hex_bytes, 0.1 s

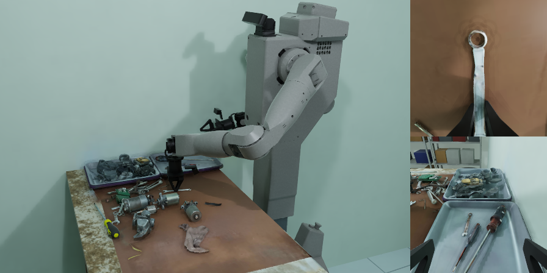R 1 706 1998, -91 21 -36, -36 0 93, 89. L -133 856 1661, -1 100 0, 18 0 -98, 10. Camera 868, 0 34 94, 100 0 0

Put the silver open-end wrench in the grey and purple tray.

80080080080080080002A7FA80479F7FF7F87FCFEC
